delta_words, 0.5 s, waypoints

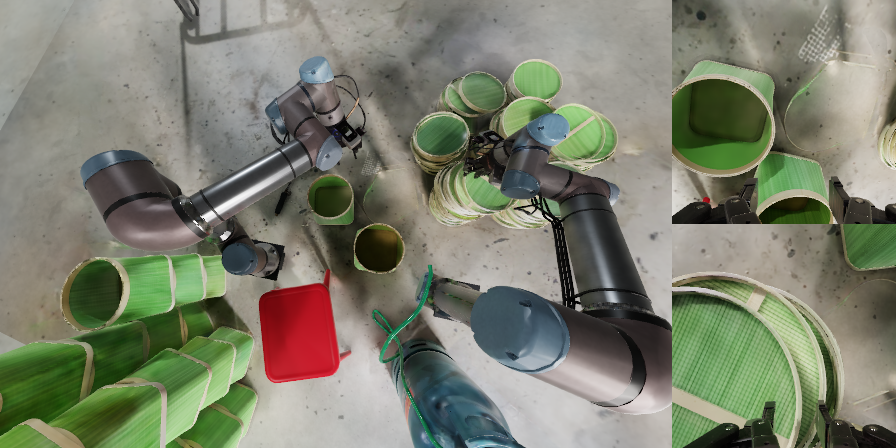R 427 817 319, -7 100 6, -97 -9 24, 36. L -34 735 360, 20 93 -30, 96 -14 23, 59. Camera 1137, -10 98 16, 100 10 0

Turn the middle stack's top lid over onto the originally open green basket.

R left 5 down 32 tipaway 0 close 36 L right 121 up 55 away 11 tipnear 27 ccw 6 tipright 14 open 1
